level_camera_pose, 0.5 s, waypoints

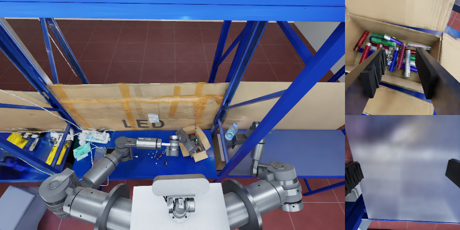R 535 1224 561, -1 100 -2, 100 1 7, 96. L 173 1175 570, 50 82 29, 52 -1 -86, 32. Camera 1299, 1 82 57, 100 -1 0
R634806390499600498600501507096 L543794392550582529552499414032

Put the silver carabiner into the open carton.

L503806389514599509576495435032
